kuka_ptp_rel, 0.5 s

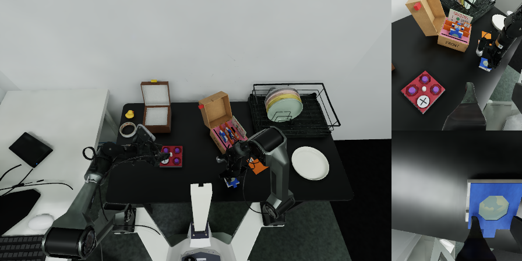R joints 34 115 -38 7 29 10, 166 -176 32, -22 -5 -98, 27 -96 -2, 39. L joints -6 59 -36 -55 55 64, 202 127 311, 30 -70 -65, -78 -57 25, 50. Camera -167 10 1078, 51 -2 -86, -5 -100 -1

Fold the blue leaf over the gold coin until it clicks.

R: PTP_REL {A1 0.07, A2 1.51, A3 0.04, A4 0.30, A5 -1.18, A6 -0.59}
R: GRIP(38.1)
L: GRIP(50.3)
